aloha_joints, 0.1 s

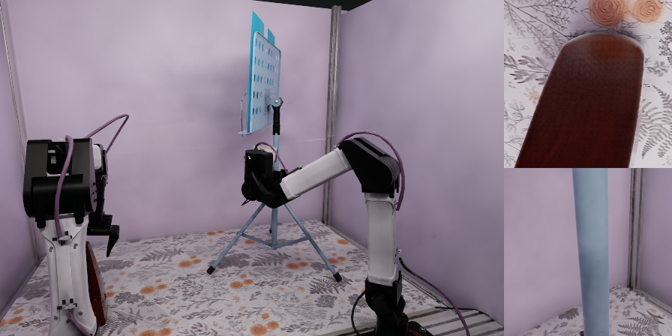R joints 38 95 63 36 74 0, 421 -185 316, 81 -59 1, -59 -81 -6, 84. L joints 1 102 92 -76 -10 -1, 345 337 168, 8 17 -98, 4 -99 -17, 93. Camera -486 170 531, 93 -30 -20, -31 -95 0
[0.013, 1.772, 1.611, -1.320, -0.173, -0.018, 0.99, 0.672, 1.661, 1.096, 0.633, 1.284, 0.001, 0.90]

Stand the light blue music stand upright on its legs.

[0.011, 1.780, 1.679, -1.381, -0.170, -0.015, 1.00, 0.659, 1.731, 1.142, 0.569, 1.298, 0.003, 0.90]
